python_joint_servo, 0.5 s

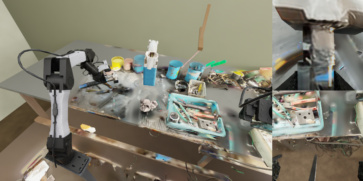R joints -14 78 98 -84 -6 -12, 278 -360 306, 45 0 -89, -2 -100 -1, 94. L joints 18 131 113 -59 27 62, 492 390 88, 32 -37 -87, -74 -67 1, 40. Camera -87 -72 666, 67 26 -69, 36 -93 0
right.servo_j([-0.249, 1.361, 1.710, -1.459, -0.104, -0.213])
right.gripper.move(0.094)
left.servo_j([0.313, 2.279, 1.970, -1.036, 0.466, 1.081])
left.gripper.move(0.040)

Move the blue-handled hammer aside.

left.servo_j([0.504, 2.318, 2.016, -1.121, 0.489, 1.212])
left.gripper.move(0.000)
